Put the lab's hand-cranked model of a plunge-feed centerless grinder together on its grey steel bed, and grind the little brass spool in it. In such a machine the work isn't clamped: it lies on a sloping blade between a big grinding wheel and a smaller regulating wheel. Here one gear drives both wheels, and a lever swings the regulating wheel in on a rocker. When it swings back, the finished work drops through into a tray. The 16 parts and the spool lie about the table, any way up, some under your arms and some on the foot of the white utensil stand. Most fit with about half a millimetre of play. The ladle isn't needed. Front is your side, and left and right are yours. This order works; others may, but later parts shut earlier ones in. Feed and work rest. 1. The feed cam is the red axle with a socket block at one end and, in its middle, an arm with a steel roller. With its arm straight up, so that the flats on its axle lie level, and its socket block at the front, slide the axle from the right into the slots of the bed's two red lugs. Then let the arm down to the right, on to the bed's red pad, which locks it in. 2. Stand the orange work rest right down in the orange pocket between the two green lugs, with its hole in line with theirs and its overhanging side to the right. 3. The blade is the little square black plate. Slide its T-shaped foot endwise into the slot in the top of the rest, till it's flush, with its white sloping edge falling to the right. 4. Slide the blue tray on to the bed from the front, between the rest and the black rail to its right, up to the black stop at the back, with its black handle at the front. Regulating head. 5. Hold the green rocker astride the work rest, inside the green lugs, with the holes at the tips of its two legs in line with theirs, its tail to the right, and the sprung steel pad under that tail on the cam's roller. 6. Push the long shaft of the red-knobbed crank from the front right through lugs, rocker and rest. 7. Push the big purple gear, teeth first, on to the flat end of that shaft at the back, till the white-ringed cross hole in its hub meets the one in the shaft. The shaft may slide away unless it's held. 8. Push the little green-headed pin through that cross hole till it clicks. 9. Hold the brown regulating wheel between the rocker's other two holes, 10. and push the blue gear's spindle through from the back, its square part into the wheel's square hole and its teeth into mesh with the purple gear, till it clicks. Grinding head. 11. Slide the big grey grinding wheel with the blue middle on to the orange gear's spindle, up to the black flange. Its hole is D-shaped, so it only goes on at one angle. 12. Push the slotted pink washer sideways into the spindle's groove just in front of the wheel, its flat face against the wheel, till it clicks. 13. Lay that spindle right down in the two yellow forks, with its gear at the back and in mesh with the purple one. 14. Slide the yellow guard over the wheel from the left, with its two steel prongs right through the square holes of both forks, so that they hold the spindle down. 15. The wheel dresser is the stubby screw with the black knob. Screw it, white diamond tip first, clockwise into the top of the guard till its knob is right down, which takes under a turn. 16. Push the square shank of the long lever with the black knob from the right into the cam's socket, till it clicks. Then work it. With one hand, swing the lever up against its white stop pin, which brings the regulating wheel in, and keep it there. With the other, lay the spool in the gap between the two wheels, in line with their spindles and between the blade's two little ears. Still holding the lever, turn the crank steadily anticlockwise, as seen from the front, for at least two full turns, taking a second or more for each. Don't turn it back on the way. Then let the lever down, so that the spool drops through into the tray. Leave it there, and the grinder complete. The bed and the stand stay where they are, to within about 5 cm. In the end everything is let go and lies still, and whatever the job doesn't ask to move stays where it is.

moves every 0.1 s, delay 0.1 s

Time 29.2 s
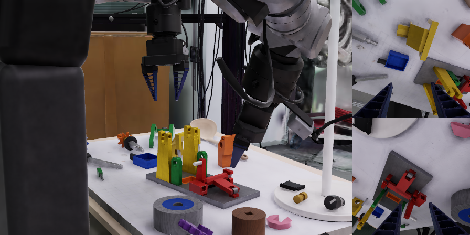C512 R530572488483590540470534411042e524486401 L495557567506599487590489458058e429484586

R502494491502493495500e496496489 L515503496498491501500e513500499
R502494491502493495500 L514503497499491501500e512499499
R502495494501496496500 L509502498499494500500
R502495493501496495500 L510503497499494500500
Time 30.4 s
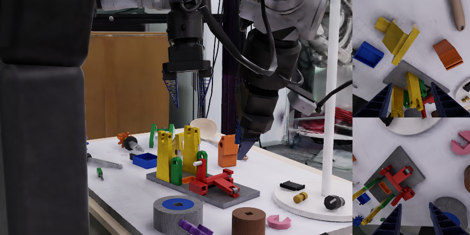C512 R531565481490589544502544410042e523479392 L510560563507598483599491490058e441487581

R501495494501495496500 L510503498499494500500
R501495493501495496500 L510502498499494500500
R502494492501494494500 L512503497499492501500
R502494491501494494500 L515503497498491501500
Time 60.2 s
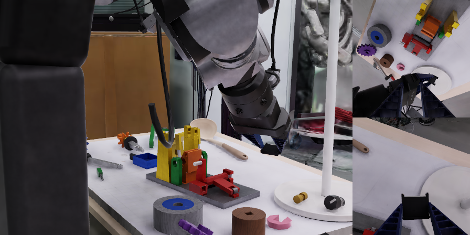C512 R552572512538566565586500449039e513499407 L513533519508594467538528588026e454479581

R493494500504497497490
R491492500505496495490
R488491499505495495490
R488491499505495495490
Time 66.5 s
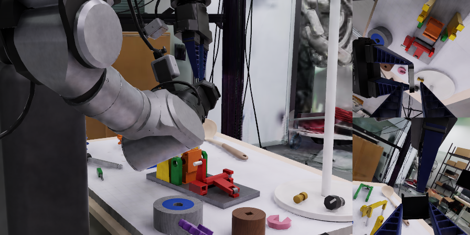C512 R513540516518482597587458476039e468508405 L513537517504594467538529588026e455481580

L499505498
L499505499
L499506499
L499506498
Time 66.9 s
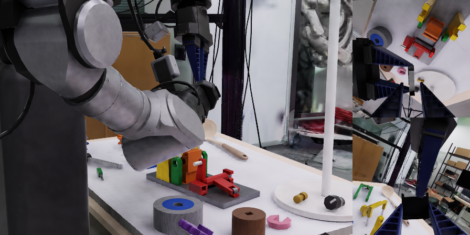C512 R513540516518482597587458476039e468508405 L513538516505594467538529588026e455481579

L499504498
L499504499
L499505499
L499506498
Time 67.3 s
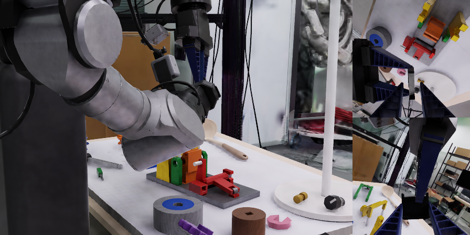C512 R513540516518482597587458476039e468508405 L513540516505594467538529588026e455482578

L499504499
L499502500
hold
hold
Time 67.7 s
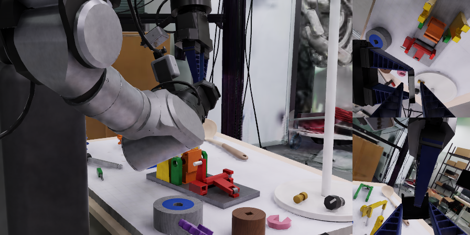C512 R513540516518482597587458476039e468508405 L513541515504594467538529588026e455483578

hold
L499501500499500500473
L500501500499500500473
L500500501500500500486
L500499501500500500493
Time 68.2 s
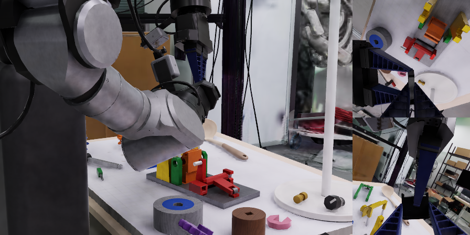C512 R513540516518482597587458476039e468508405 L513541515504594466539530587008e455483578

L500499501500500500493
L500499501500500500493
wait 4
R500501500500500500517
R500501500500500500517
R500501500500500500515
hold
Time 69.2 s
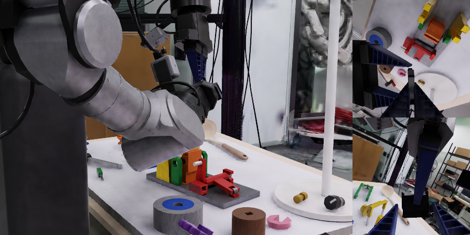C512 R513540516518482597587457476055e468508405 L513541515504594466538530587008e454483578

hold
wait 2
R500501496
R499501491
R498503490
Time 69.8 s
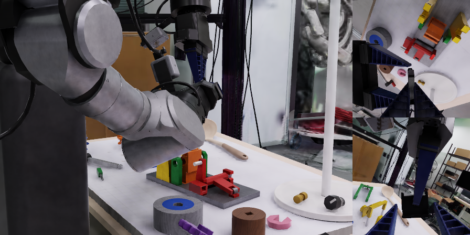C512 R513540515517481597587457476055e468508405 L513541515504594466538530587008e454483578

R498503491
R498502493
R499503493
R499502493
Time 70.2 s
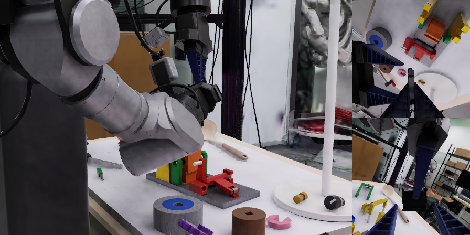C512 R512541512517481597587457476055e467507403 L513541515504594466538530587008e454483578

R499503493
R498502494
R499502496
R499501498
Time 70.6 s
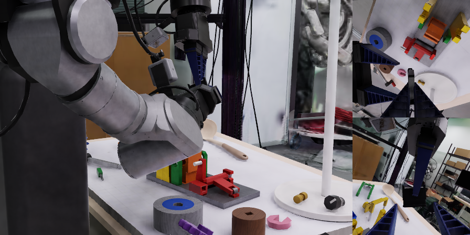C512 R512541510518481597587457476055e467507402 L513541515504594466538530587008e454483578

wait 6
R499501495498501500500 L501501500
R498502491496502501500 L502502500501500500493
R498502489495503501500 L502502500
R498501491496502501500 L501502500502500500493
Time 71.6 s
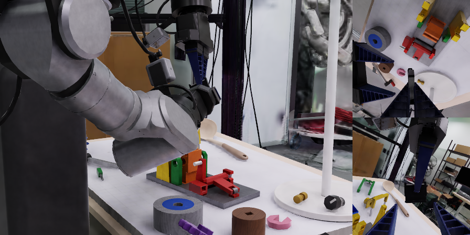C512 R511542508520486597587457476055e465505399 L513541515505594467539529587008e455483578

R499500495 L500502501
R498498498495502502500
R497496499492504503500
R495492499492504503500
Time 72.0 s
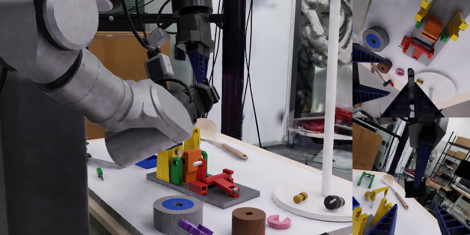C512 R511542506524495597587457476055e461502395 L514542516505595468539528588008e455483578

R496493499493504502500
R498495502496502501500
R499498505
R501499505
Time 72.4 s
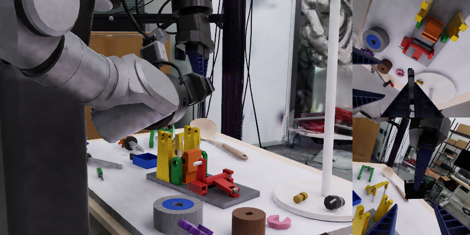C512 R510541506528502596587457476055e458498392 L514542516505595468539528588008e455483578

R501499505500500500500
R501499506499501501500
R501499507
R501498506
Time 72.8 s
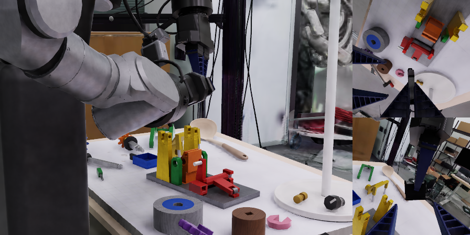C512 R511541507528504596587457476055e458499392 L514542516505595468539528588008e456483578

R502499506
R502500506499500500500
R501500506
R501498506
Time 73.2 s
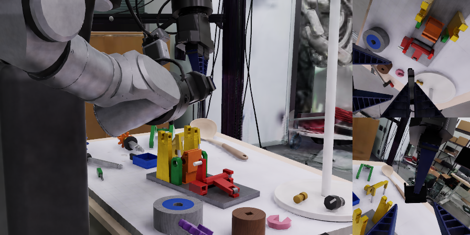C512 R511541509529505596587457476055e459500393 L514542516505595468539528588008e456483578

R501499504
R501499503
hold
hold
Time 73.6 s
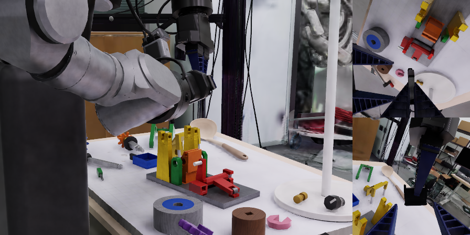C512 R511541510528505596587457476055e460500393 L514542516505595468539528588008e456483578

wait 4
R503500506500501501500
R505501512
R505500512
R504500509
R503500508
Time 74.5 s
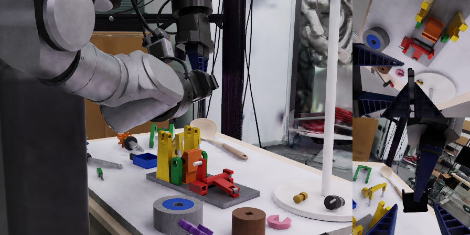C512 R513541514529505595587458475055e461502396 L514542516505595468539528588008e456483578

R502500507
R502501506
R502501505
R501500503
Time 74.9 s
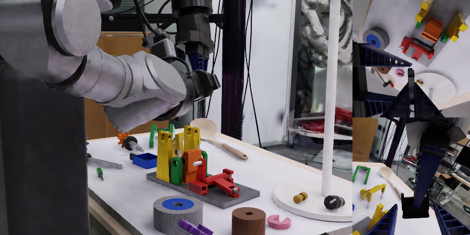C512 R514541517529505595587458475055e463504398 L514542516505595468539528588008e456483578

R501500503
R501500504
R501500505
R500500503
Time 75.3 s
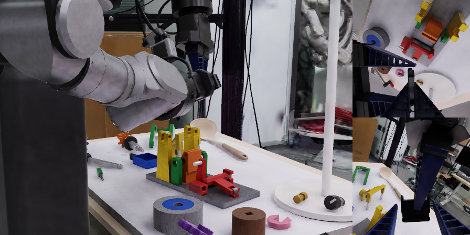C512 R515541519529505595587458475055e463504398 L514542516505595468539528588008e456483578

hold
hold
hold
R500500500500501500460
R500500500500501500460
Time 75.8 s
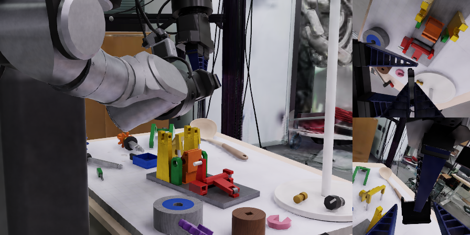C512 R515541519529505595587458475048e463505399 L514542516505595468539528588008e456483578

R500500499499500500460
R500500499499500500461
R500500499500500500461
R500500500500500500461
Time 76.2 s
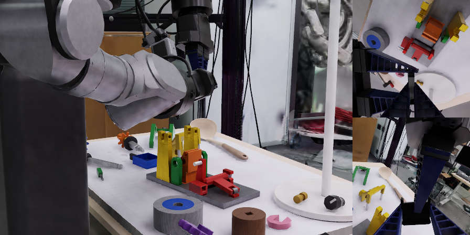C512 R515541519530505595587458475040e463505399 L513542516505595468539528588008e456483578

R500500500
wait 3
L500500500500500500517
L500500500500500500517
L500500500500500500514
hold
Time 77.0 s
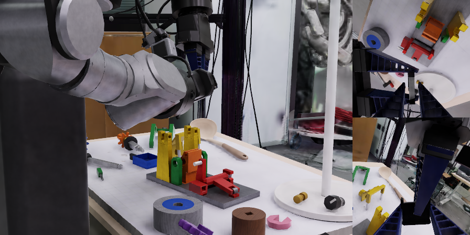C512 R515541519530505595587458475040e463505399 L513542516505595468539528588023e456483578

hold
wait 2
L500494502
L500489504
L501486506
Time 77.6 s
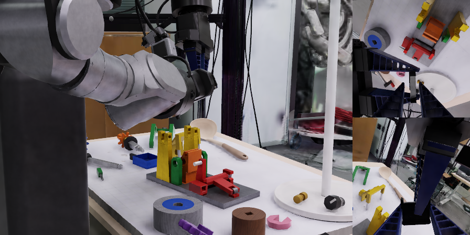C512 R515541519530505595587458475040e463505399 L513541516504595468539528588023e456482578

L500486506
L500485506
L500488505
L501493503
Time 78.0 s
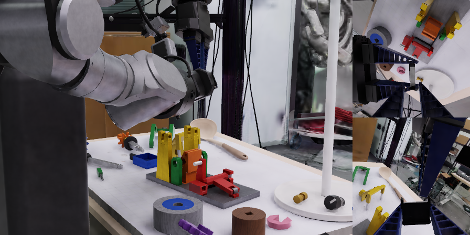C512 R515541519530505595587458475040e463505399 L513535517505595468539528588023e456480580

L500498502
hold
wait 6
R501500494497499500490 L499497502500502499500
R501500488495499501490 L499493503500503498500
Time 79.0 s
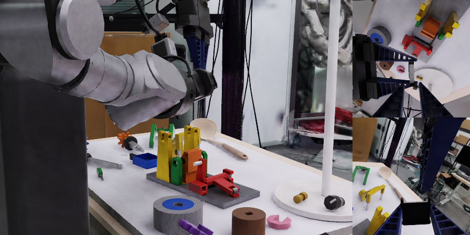C512 R515541518529507595587458476040e464504397 L513534518505595468540528587023e456479580

R500498486494499501490 L499492504500504498500
R499497486494498501490 L499492504500505498500
R499498491496499501490 L500495503500503498500
R500499491496499501490 L499498503501503497500
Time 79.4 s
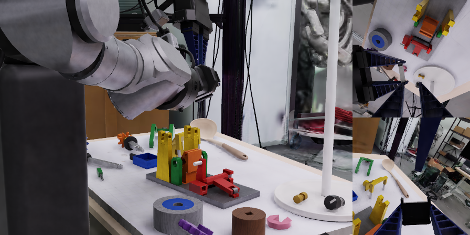C512 R515541513528514595588457481040e469500390 L512531520505595468545527585023e455477582

R499500488495499501490 L498500503501505497500
R500500486494498501490 L497501504500506497500
R499500487494498501490 L497502504500506497500
R499500487493498501490 L497502503501506497500
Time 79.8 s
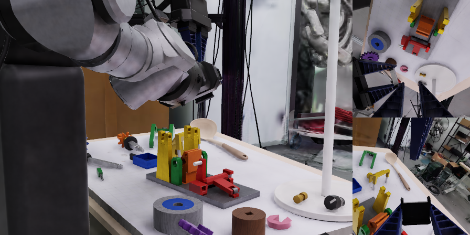C512 R515541507525523594589457487040e475495384 L511531522507595468553523582023e453477583

R498499489495499501490 L498501502500505497500
R497502491495499501490 L497502503500505497500
R495507489494499501490 L497502504501505497500
R495508489494498501490 L497502503501506496500
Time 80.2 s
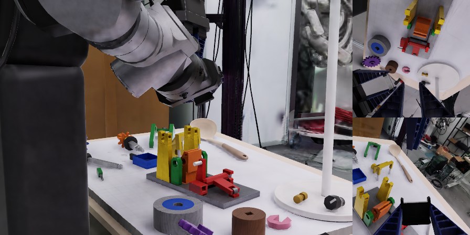C512 R514542503524531592590457491040e480491380 L510531523509595469559520578023e450477584

R495508489494498501490 L497502504501506496500
R495508489493498501490 L496502504500506497500
R495506492495499501490 L498502503500505498500
R495507494495499501490 L498502502501504498500
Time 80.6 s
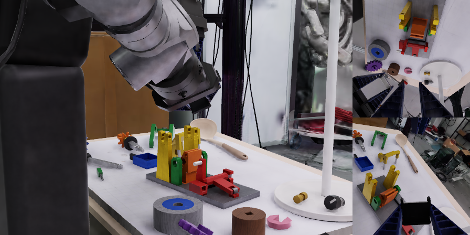C512 R512545498521539590590457497040e485487377 L509532524510595469567516572023e448476586

R493510494494498502490 L497502503501505497500
R493511494494498501490 L496503504501506496500
R493511494494498501490 L496503504501506497500
R492512494493498501490 L497502503500506497500
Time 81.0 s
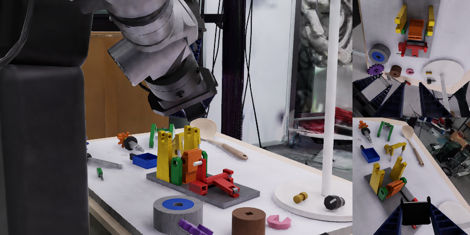C512 R509550495518548586592460503040e490485376 L508533526512595470574511566023e445476587

R494509496495498500490 L498502502500505497500
R493509497495498501490 L497502503501505497500
R493512495494499501490 L497502503501505497500
R493512496494498501490 L497502504501505497500
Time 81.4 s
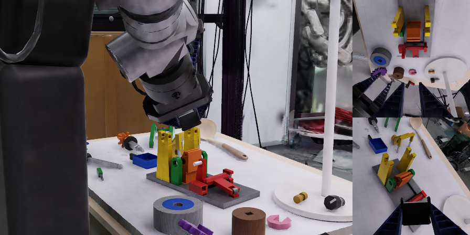C512 R507554494516554583592461508040e494484377 L507533527514594470579508561023e443475588

R492512496494498502490 L497502504501506497500
R493512496493498501490 L497502504501506497500
R494510497494498501490 L497502503501505497500
R494509498495498501490 L497502503501505497500
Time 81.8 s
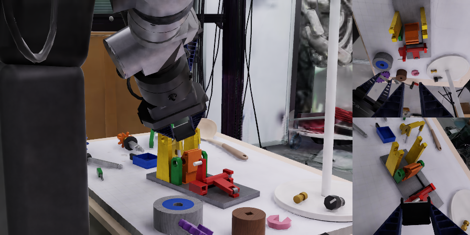C512 R504559492512563577592464514040e498485379 L505534529515594470584503554023e440475589

R493511498495498501490 L498502503501505497500
R492513498494498501490 L498502504501505497500
R492513497493498501490 L497502504501506496500
R492512497494498501490 L497502504501506496500
